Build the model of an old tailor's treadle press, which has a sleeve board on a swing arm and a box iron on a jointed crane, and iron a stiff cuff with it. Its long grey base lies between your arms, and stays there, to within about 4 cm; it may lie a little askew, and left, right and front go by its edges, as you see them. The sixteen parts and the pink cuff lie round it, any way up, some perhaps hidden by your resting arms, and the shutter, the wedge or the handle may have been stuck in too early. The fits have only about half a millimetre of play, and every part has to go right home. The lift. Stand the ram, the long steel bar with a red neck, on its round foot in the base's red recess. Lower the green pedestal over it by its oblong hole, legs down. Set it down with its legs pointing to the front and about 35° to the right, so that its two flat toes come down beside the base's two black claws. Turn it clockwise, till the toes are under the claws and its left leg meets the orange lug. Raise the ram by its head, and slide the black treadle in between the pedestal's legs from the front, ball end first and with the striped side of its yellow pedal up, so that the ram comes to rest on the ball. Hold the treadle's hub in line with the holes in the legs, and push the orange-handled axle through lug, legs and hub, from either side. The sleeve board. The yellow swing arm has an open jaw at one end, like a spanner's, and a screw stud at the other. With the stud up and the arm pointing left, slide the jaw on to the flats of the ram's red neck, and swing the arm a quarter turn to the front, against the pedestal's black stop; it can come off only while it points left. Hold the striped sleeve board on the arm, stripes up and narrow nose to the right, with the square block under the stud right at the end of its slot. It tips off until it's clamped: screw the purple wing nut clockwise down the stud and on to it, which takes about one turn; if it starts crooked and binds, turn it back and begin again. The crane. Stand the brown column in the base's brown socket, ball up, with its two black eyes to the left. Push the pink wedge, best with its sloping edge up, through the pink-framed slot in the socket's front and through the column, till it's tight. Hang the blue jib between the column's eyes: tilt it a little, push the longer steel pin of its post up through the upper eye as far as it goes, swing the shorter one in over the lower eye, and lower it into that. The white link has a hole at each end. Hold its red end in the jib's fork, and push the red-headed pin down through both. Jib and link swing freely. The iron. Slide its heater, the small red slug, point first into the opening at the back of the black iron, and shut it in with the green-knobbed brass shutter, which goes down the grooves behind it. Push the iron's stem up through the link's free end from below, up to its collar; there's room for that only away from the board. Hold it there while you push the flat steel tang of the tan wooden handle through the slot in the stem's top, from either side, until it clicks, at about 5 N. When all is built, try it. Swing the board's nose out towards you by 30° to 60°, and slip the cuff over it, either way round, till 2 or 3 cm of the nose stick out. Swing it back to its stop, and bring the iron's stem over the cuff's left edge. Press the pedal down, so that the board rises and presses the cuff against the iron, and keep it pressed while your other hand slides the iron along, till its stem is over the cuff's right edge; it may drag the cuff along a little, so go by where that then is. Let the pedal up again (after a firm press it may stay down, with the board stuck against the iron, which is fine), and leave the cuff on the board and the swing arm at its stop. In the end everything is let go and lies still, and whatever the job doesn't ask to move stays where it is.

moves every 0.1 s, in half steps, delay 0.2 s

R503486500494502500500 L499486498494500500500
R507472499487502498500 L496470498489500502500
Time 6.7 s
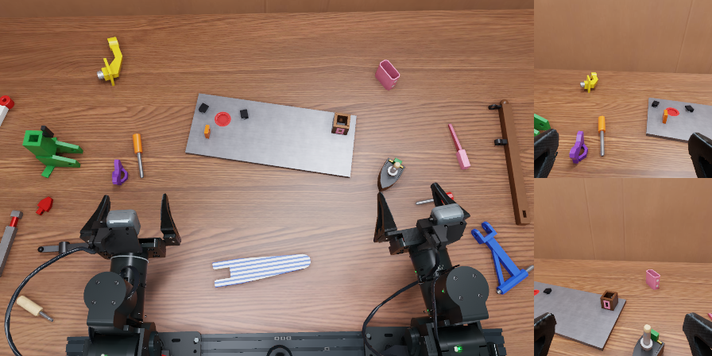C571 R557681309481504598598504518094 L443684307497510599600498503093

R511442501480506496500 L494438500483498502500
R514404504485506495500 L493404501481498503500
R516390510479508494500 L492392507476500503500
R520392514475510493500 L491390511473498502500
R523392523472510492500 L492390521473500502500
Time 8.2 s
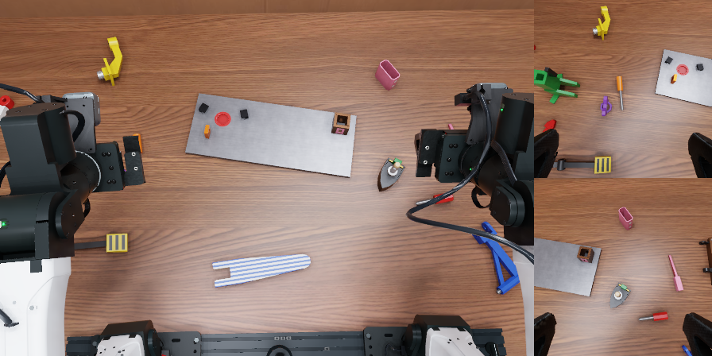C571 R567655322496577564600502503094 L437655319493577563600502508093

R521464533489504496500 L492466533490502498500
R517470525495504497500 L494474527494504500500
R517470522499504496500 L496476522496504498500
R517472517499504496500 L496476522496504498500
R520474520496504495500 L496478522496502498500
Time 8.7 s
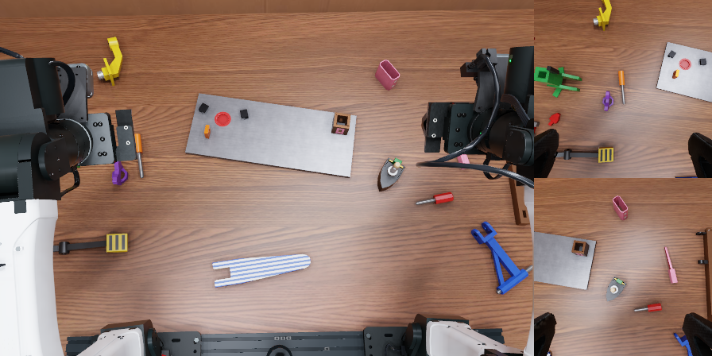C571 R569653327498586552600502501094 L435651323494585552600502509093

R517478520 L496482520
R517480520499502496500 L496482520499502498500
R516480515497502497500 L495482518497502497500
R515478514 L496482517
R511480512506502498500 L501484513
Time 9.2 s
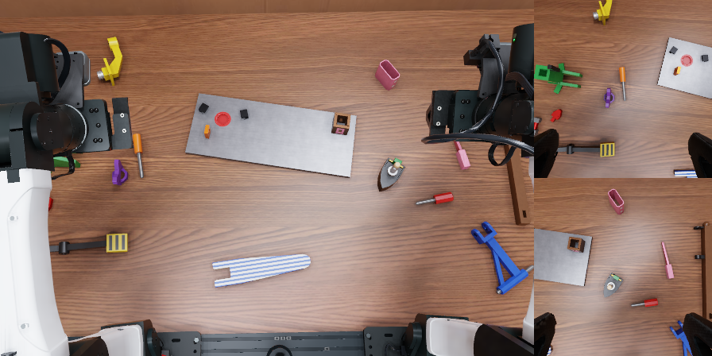C571 R571652329499589545600502499094 L434651326495589546600501509093

R509480508507502496500 L502484509506504500500
R508480506507502496500 L501484507506504500500
R508480506507502496500 L501484507506504500500
R508480506507502496500 L501484507506504500500
R505480506509502498500 L501484507506502500500
R505480506509502498500 L501484507506502500500
R505480506507500499500 L502488506
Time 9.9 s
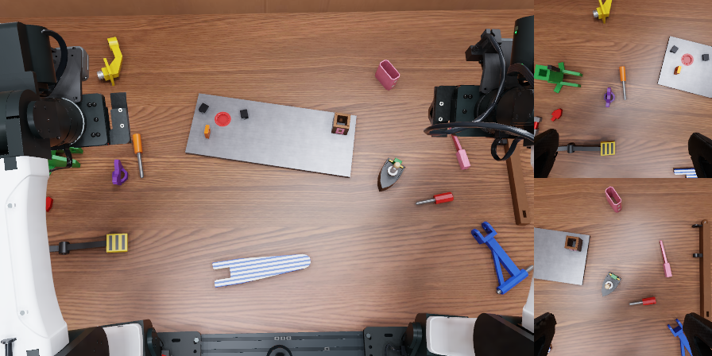C571 R572652330499590544600501499094 L434650327495589545600501509093

R505480506507500499500 L502490506
R505480506509500498500 L501490504
R508480506509502498500 L500490506
R508480506507502496500 L501490504
R505480506507502499500 L502490506
R505480506507502499500 L501490504
R505480506509502498500 L500490506
R505480506509500498500 L500490506
R505480506507500499500 L502490506
R505480506507502499500 L502490506
R505480506509502498500 L501490504
R505480506509502498500 L500490506
R505480506507500499500 L500490506
R505480506507500499500 L502490506
R505480506509502498500 L502490506
R508480506509502498500 L501490504
R507480505507502499460 L500490506504502499460
R505480506507502499460 L500490506504502499460
R505480506507502499460 L502490506504502499460
R505480506507502499460 L501490504504502499460
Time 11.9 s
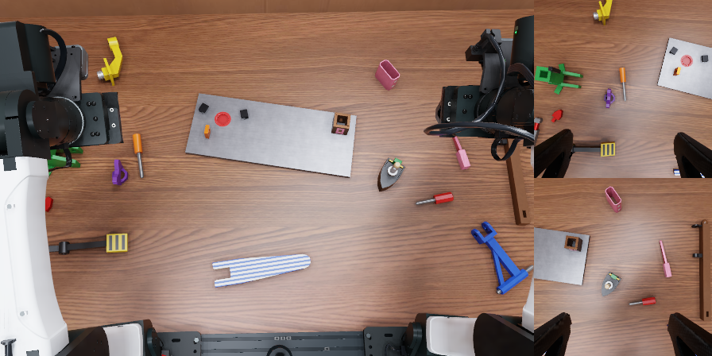C571 R572652330499590544600501499063 L434650327495589546600501509063

R505480506509500498460 L500490506504502499460
R505480506509500498478 L500490506504502499477
R505480506507502499500 L500490506
R505480506507502499500 L501490504
R505480506507502499500 L501490504
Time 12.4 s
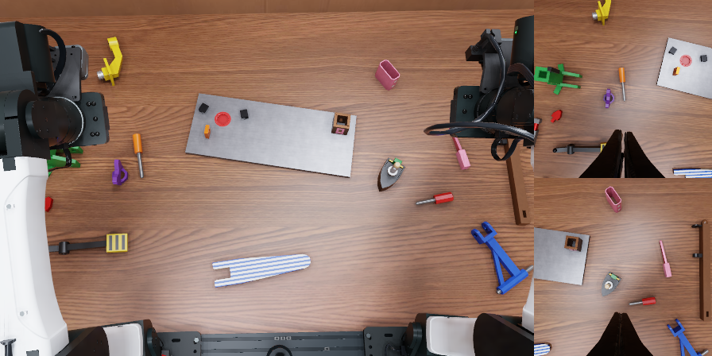C571 R572652330499590544600501499000 L434650327496589546600501508000

R505480506509500498500 L501490504
R505480506509500498500 L500490506
R505482506506502498500 L500490506
R505482506506502498500 L501492504
R505482506507502499500 L500494503
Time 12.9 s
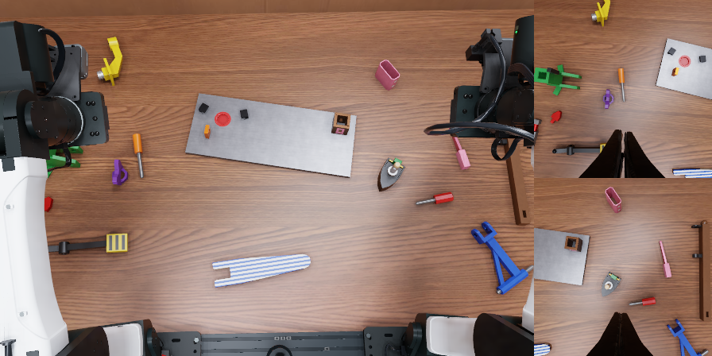C571 R572652330499590545600501499000 L434649327496588547600500508000

R505486503 L500494503
R505488503 L500496503
R505488503 L500496503
R505488503 L500496503
R505488503 L500496503
R504488505 L500496503
R503488503 L500496503
R503488503 L500496503
R501488504 L500496503
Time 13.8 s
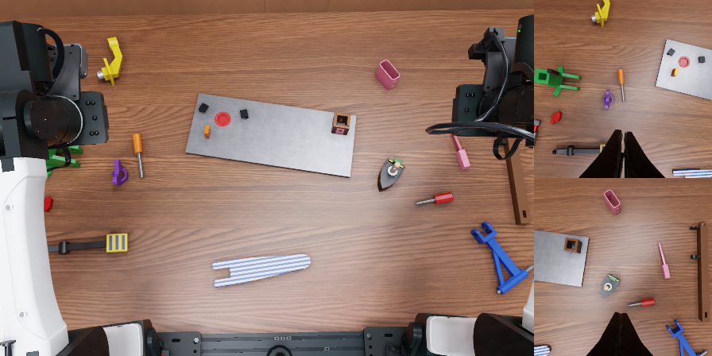C571 R572651330500589545600501499000 L434649327496588547600500508000

R501488504
R501488504
R501490504
R503490503
R501492502
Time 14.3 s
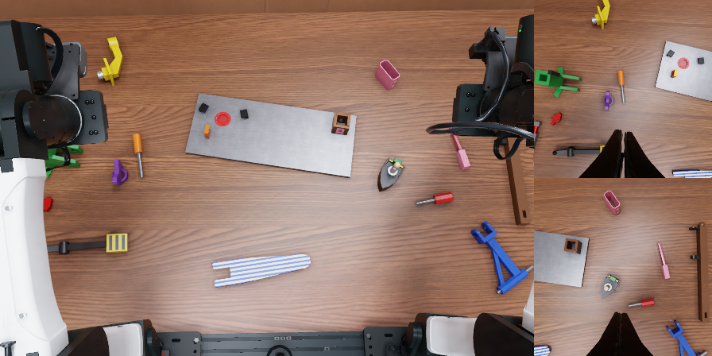C571 R573651330500589546600501499000 L434649327496588548600500507000

R501492502
R501492502
R501492502
R501494502
R500494503
R501494502
R501494502
R501494502 L486514493496502501540
R501494502 L474526488493502501540
R501494502 L457548479484504500531
L452566470476508500510
L466556474479510500500
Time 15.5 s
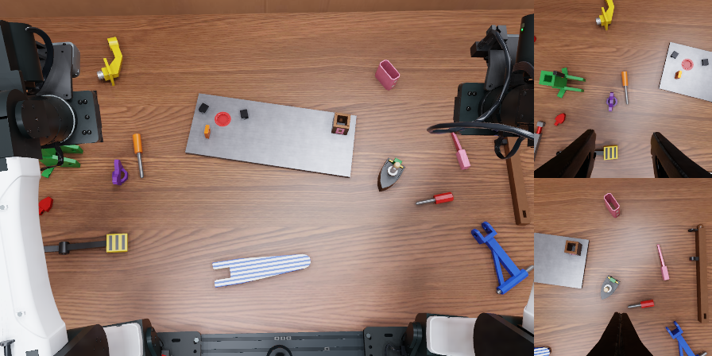C571 R573650330500588547600501498000 L429650327495589546600501509044

L468560472476512500500
L464568468473512500500
L454574463470510499500
L453578461470512499500
L454578460470512499500
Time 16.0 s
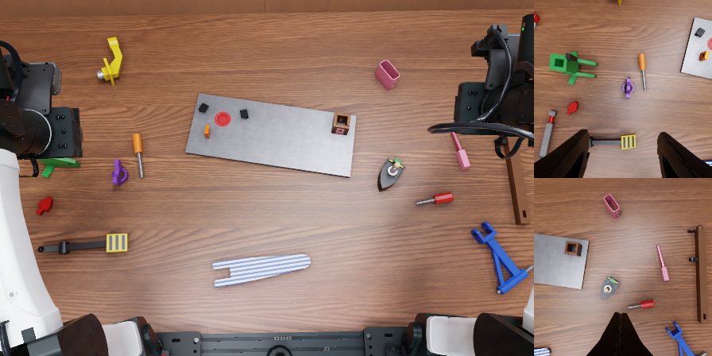C571 R573650330500588547600501498000 L420659323495593537600503506048

L454576460472514498500
L452576460472514498500
L449576460470512499500
L449576463470512499500
L447576461472512501500
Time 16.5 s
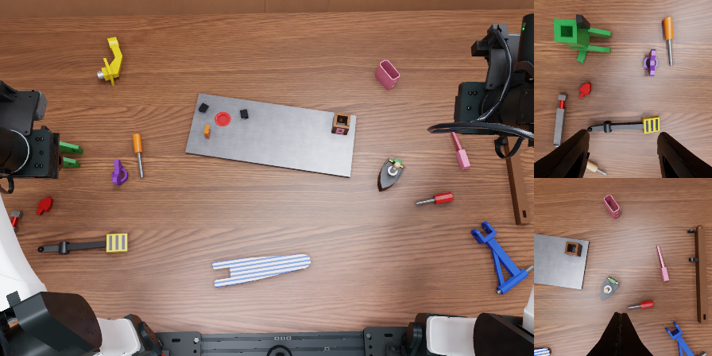C571 R573650330500588547600501498000 L407672317497598521600503501048

L445576458470512502500
L445574455470512502500
L443574457470512502500
L445574455467512502500
L446574454467510502500
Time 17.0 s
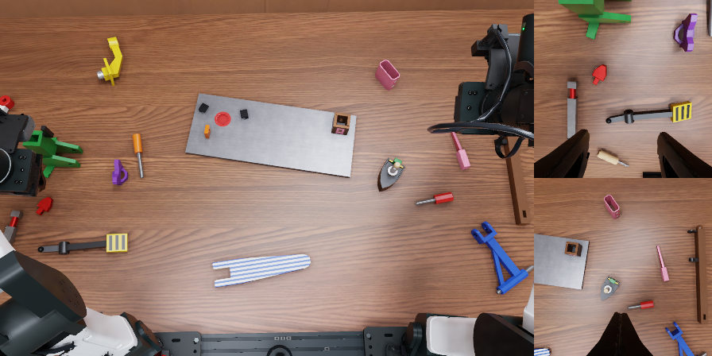C571 R573650331500588547600501498000 L396684312498600508600503496048

L445572455467510502500
L444570454467510502500
L445568452469510501500
L445560458471510504500
L449550463474510504500
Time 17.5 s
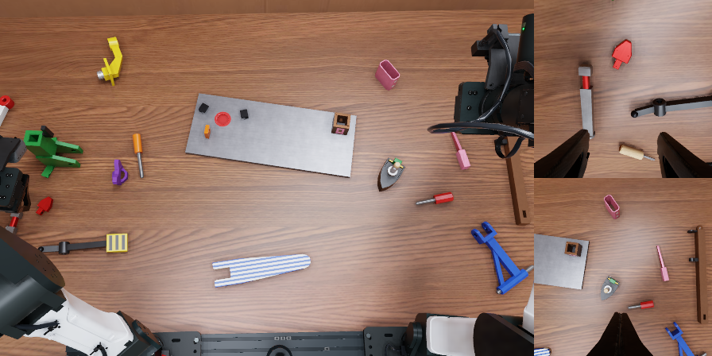C571 R573650331500588547600501498000 L383699306499600490600500491048

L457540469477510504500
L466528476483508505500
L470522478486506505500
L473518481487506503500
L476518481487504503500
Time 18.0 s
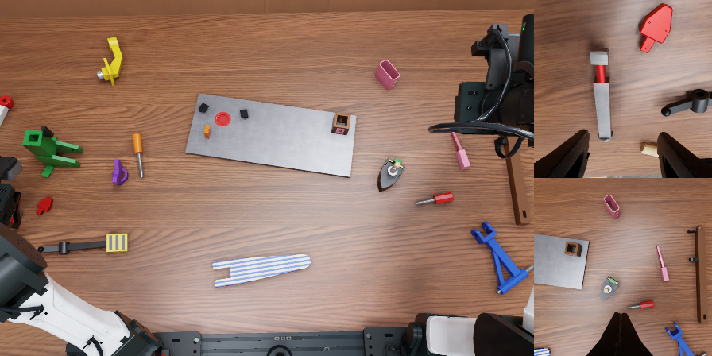C571 R573650331500588547600501498000 L375707301497598480599500487048

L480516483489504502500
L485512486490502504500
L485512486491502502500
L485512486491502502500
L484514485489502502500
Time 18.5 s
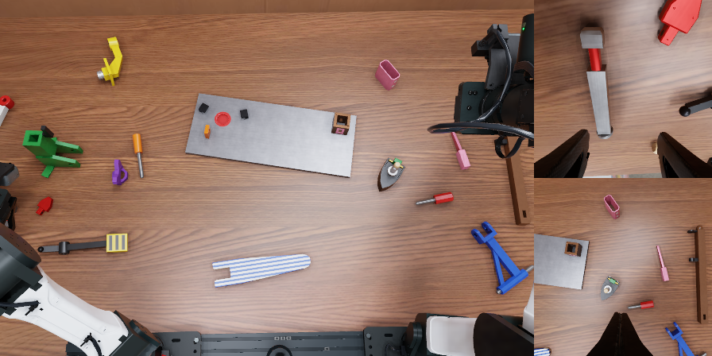C571 R573650331500588547600501498000 L372710300496597476599500485048

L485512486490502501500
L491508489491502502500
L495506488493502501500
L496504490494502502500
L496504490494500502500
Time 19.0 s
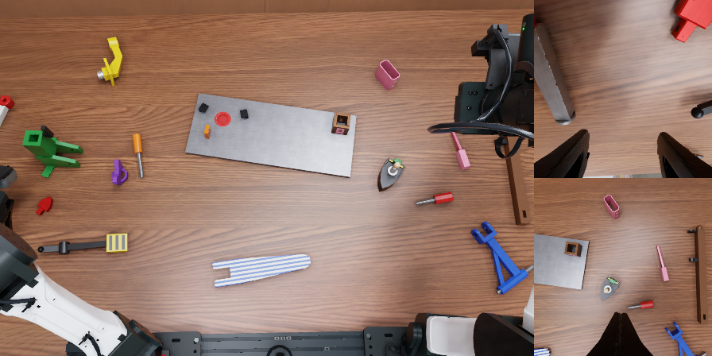C571 R573650331500588547600501498000 L370712299496597474599500484048

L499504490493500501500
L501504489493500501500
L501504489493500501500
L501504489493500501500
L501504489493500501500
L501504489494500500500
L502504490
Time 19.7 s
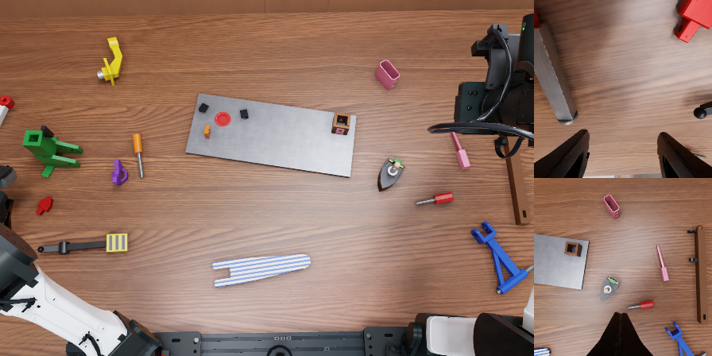C571 R573650331500588547600501498000 L370712299495596474599501484048

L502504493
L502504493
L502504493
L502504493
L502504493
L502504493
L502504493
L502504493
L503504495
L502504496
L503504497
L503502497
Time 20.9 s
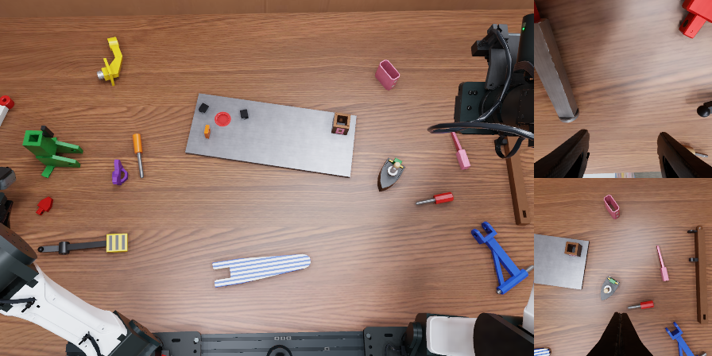C571 R573650331500588547600501498000 L369712299495596473599501484048

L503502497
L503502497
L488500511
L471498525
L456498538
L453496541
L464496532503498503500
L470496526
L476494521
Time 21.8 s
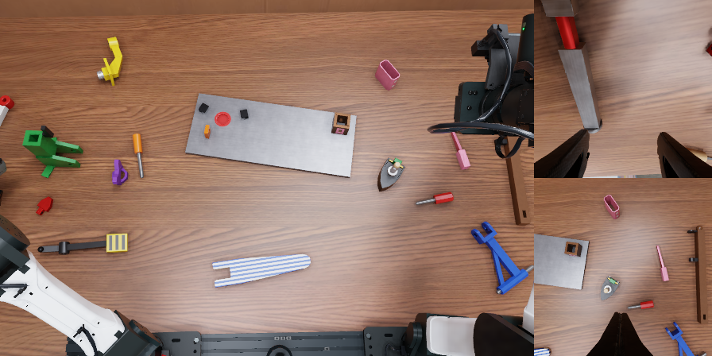C571 R573650331500588547600501498000 L362713305495596472599501484048

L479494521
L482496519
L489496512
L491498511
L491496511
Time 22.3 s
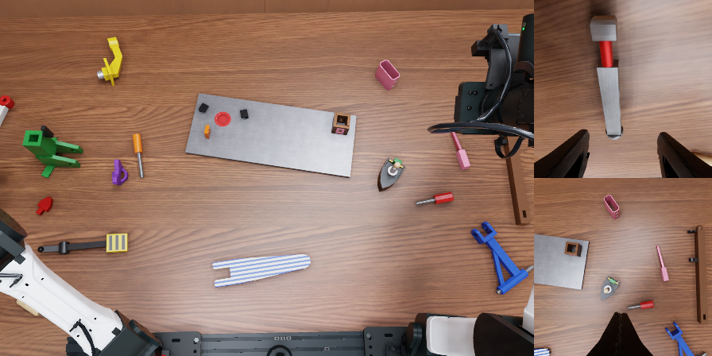C571 R573650331500588547600501498000 L357712309494596473599501484048

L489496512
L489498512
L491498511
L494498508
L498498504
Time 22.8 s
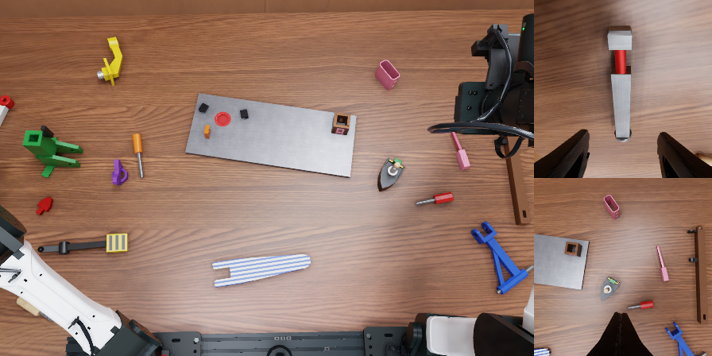C571 R573650331500588547600501498000 L355712311494596473599501484048

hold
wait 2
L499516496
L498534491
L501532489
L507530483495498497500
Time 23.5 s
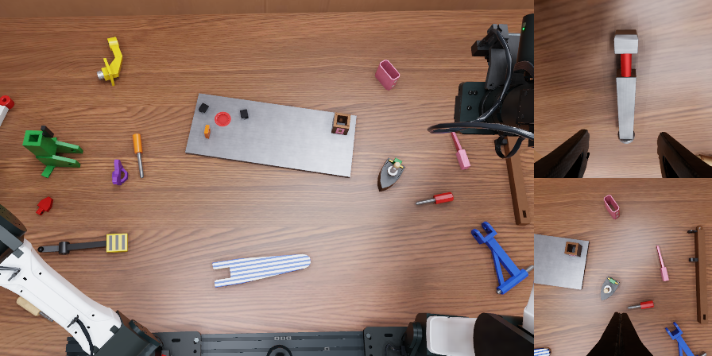C571 R573650331500588547600501498000 L354713312494596473599502484048

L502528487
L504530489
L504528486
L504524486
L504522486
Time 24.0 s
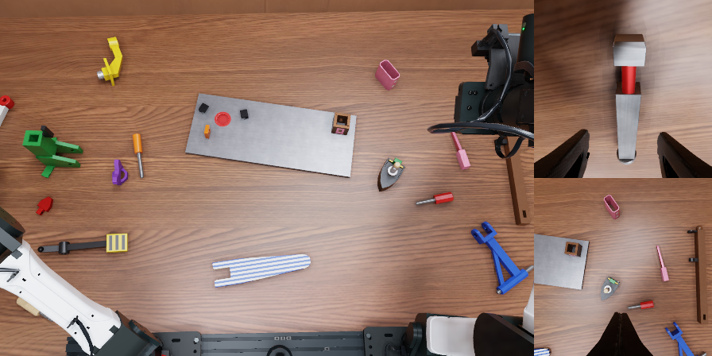C571 R573650331500588547600501498000 L354720310495596472599501485048

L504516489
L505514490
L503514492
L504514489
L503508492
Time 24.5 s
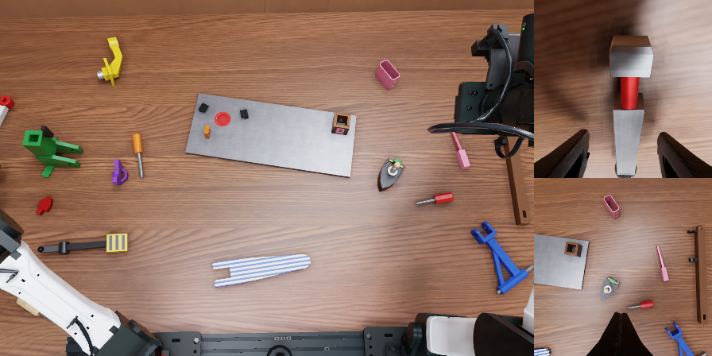C571 R573650331500588547600501498000 L354723309495596472599501486048

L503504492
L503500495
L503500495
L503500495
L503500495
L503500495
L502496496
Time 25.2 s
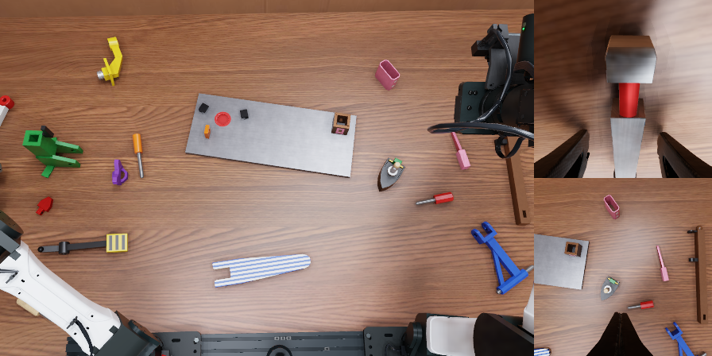C571 R573650331500588547600501498000 L354725308496596471599500486048

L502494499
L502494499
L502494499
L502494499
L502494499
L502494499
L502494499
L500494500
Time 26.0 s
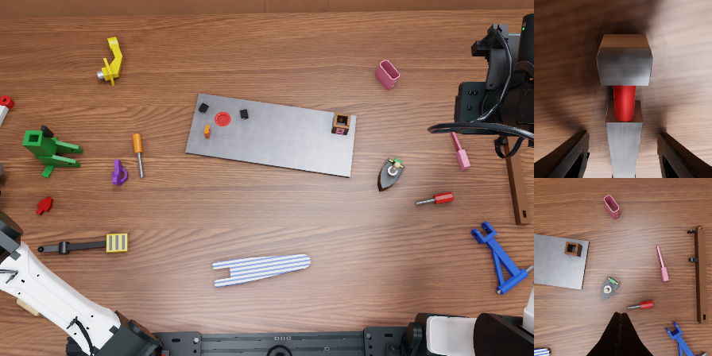C571 R573650331500588547600501498000 L354726308496596471599500485048

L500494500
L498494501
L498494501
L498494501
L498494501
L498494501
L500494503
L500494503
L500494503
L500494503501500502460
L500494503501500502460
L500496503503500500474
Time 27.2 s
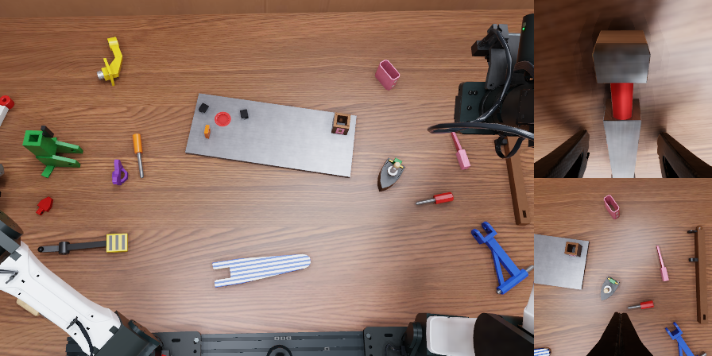C571 R573650331500588547600501498000 L354725307495595470599500485026

L500494503503500500484
L500494503503500500484
L500494503503500500484
L500494503
L500496503
L500496503
L500496503
L498494501
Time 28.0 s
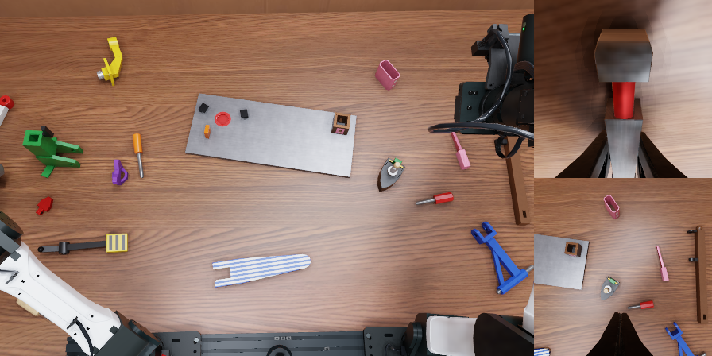C571 R573650331500588547600501498000 L354726307495595470599500485017

L498494501
L498494501
L498494501
L498494501
L498494501
L498494504
L498494504
L498496504
L498496504
L498496504
L498496504
L498496504
L498494504
L498496504
L498496504
L498496504
L498496504
L498494504
L498496504
L498496504
L498476501
L502456499500500500490
L508434506
L510414518507500505490
L527404537522502507490
L548400549533504508490
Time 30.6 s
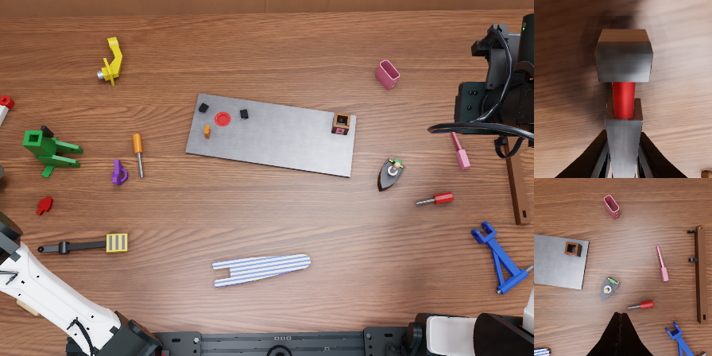C571 R573650331500588547600501498000 L357720305499595468599497485017

L581408559542508503490
L605422568544510496490
L605442565539510490490
L597458559535510488490
L584468554532508488490
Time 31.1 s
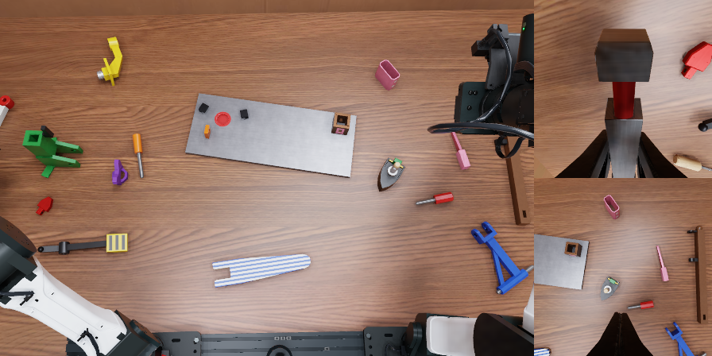C571 R573650331500588547600501498000 L369701314493600493598505481017

L585470551532508488490
L586466552533510487490
L586466552532510485490
L589468553532512485490
L590470554534514484490
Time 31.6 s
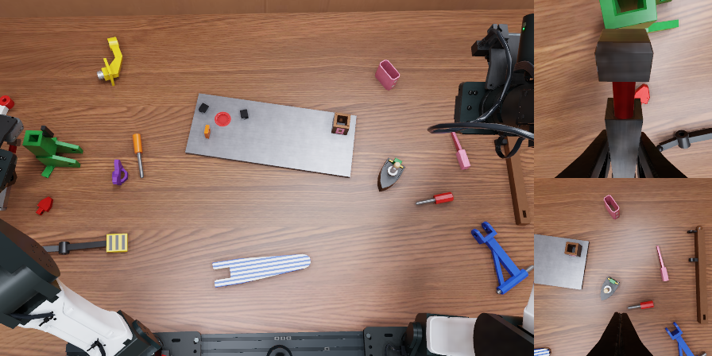C571 R573650331500588547600501498000 L384694322498599514597506475017

L586474550530514482490
L589476550531514481490
L591478553533516479490
L588480548527516479490
L590482548528518478490
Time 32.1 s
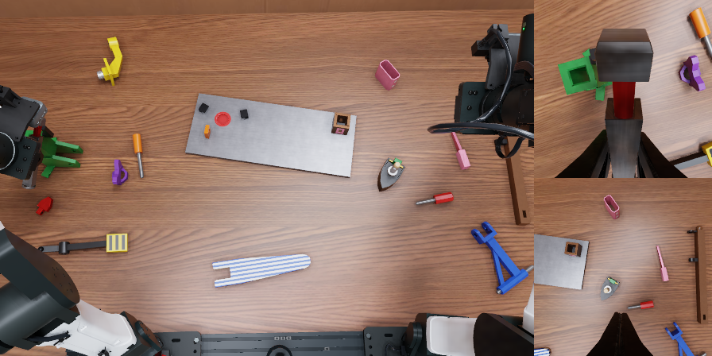C571 R573650331500588547600501498000 L398688330505594534595506468017

L593484552530520476490
L588486543526518478490
L594486543526520475490
L596486546527522473490
L589488541524522476490
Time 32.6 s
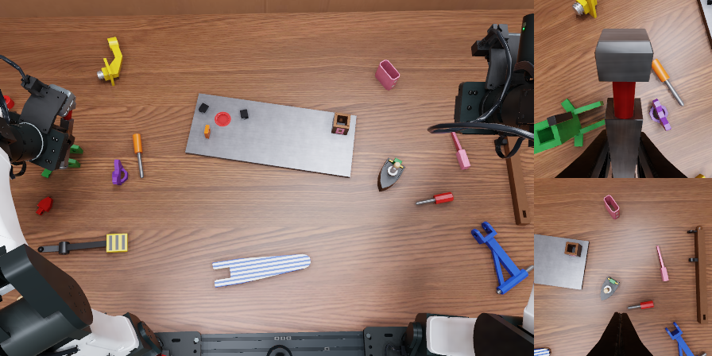C571 R573650331500588547600501498000 L411686337517586549591505459017

L594492540523524475490
L598494542524526473490
L590494536520524474490
L594496535519526473490
L597498538523528472490
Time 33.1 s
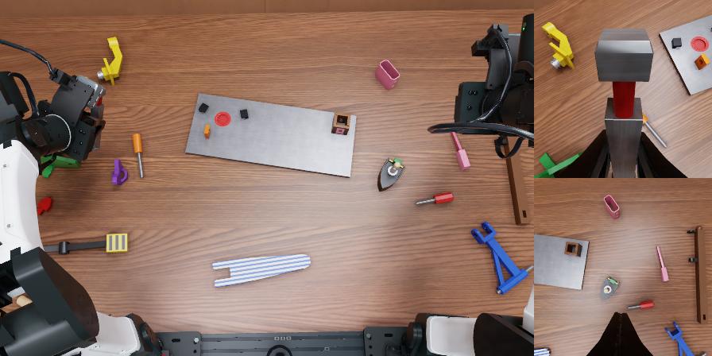C571 R573650331500588547600501498000 L424686345530576558586505450017

L589500531519526473490
L595510526515528471490
L596516533515530471490
L589520529510530472490
L592534526506532471490
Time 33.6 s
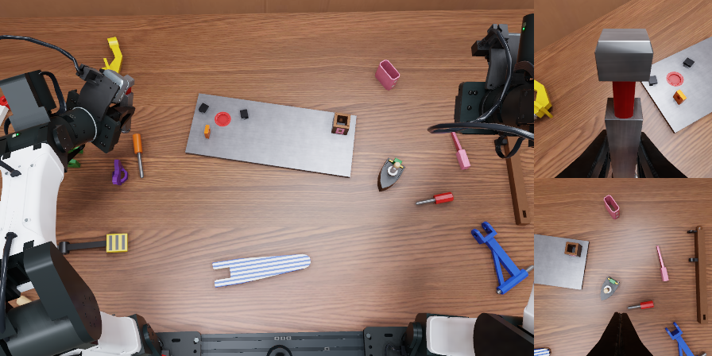C571 R573650331500588547600501498000 L439684353546560566578509438017

L594540529508534472490
L588538524506532473490
L592542520503534473490
L594544522505536472490
L585542518505534475490
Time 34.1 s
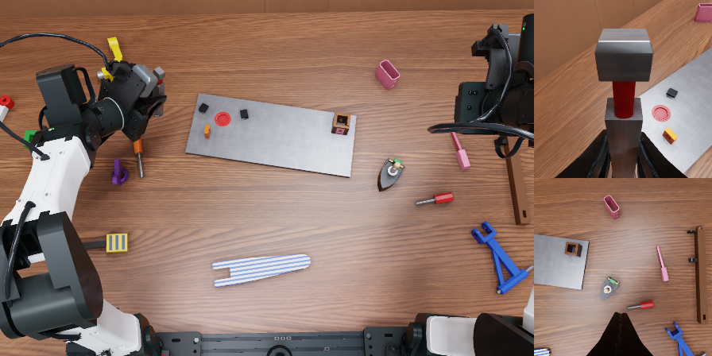C571 R573650331500588547600501498000 L452688360562547563568509427017

L587550514502536475490
L581546514503536476490
L577542512501534477490
L567536510501530480490
L555524511502524485490
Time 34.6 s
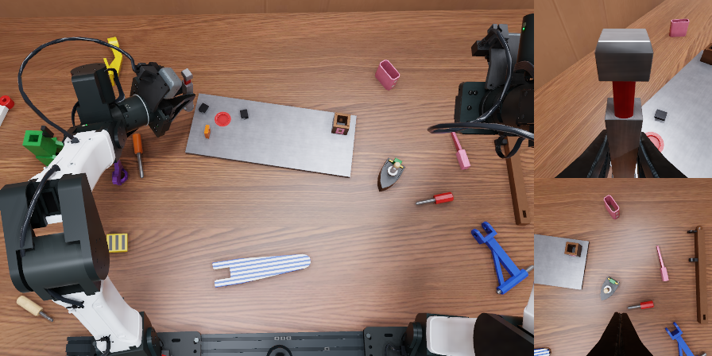C571 R573650331500588547600501498000 L465697364576536554556507417017

L548520509501520486490
L543520507499518487490
L537514505498516489490
L532514504499514490490
L531514505499514490490
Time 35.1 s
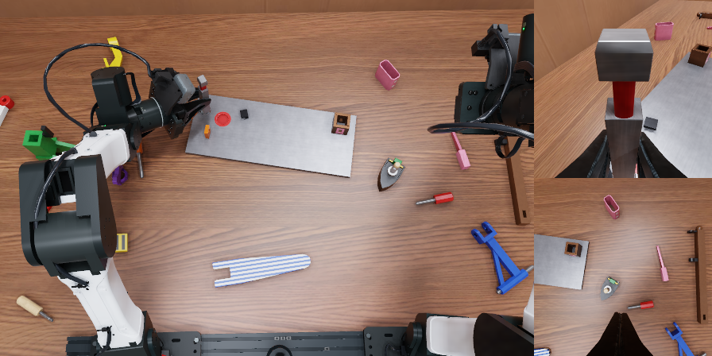C571 R573650331500588547600501498000 L470702365581532549550506414017

L531520502498512491490
L531524499495512491490
L531524499495512491490
L527522498495512491490
L527520498495512491490
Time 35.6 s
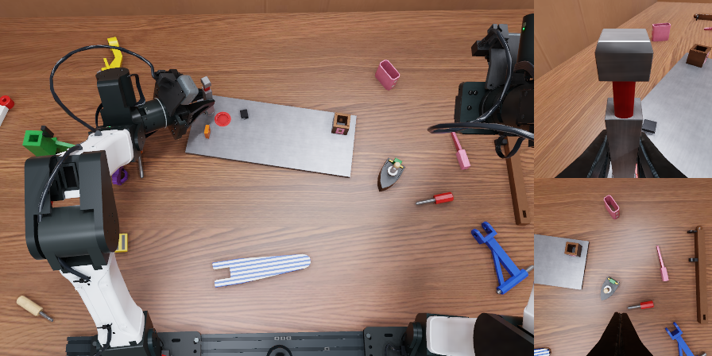C571 R573650331500588547600501498000 L471703365582531548549506413017

L524516497496512493490
L524514497496512493490
L524514497496512493490
L524514497496510493490
L524514497496510493490
L524514497496510493490
L524516497495510494490
